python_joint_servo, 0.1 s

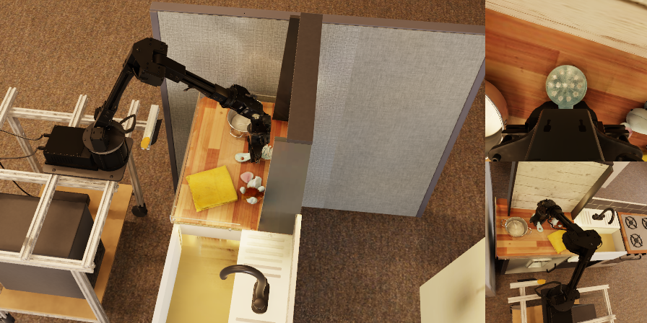R joints 8 29 10 1 53 -8, 353 54 15, 2 0 -100, 30 -95 1, 20. Camera 449 -798 1209, -8 57 -82, 99 15 0
arm.servo_j([0.146, 0.499, 0.173, 0.014, 0.918, -0.136])
arm.gripper.move(0.020)

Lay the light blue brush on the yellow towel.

arm.servo_j([0.148, 0.461, 0.156, 0.016, 0.975, -0.135])
arm.gripper.move(0.000)
